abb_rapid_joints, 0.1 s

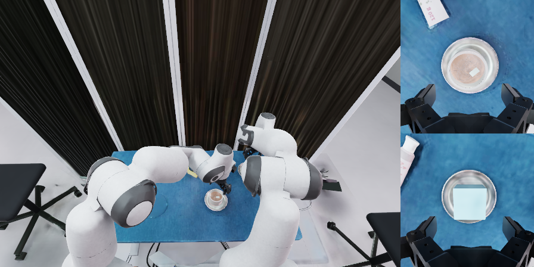R joints -10 21 -5 -110 2 131 -77, 602 -400 159, -1 1 -100, 29 -96 -1, 85. L joints -21 18 -26 -120 11 136 -57, 402 -166 147, 0 0 -100, -67 -74 0, 85. Camera -112 -38 1089, 70 -3 -71, -2 -100 3
T_ROB_R: MoveAbsJ [-9.9,21.4,-4.5,-110.0,2.4,130.6,-77.1], vmax, fine, tool0;
T_ROB_R: g_MoveTo 84.9;
T_ROB_L: MoveAbsJ [-20.6,18.1,-26.2,-120.2,11.3,135.8,-56.7], vmax, fine, tool0;
T_ROB_L: g_MoveTo 85.0;

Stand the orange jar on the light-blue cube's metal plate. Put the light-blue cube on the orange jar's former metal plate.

T_ROB_R: MoveAbsJ [-9.9,21.6,-4.5,-109.8,2.3,130.9,-77.2], vmax, fine, tool0;
T_ROB_R: g_MoveTo 84.7;
T_ROB_L: MoveAbsJ [-20.6,18.4,-26.2,-120.0,11.5,135.9,-56.7], vmax, fine, tool0;
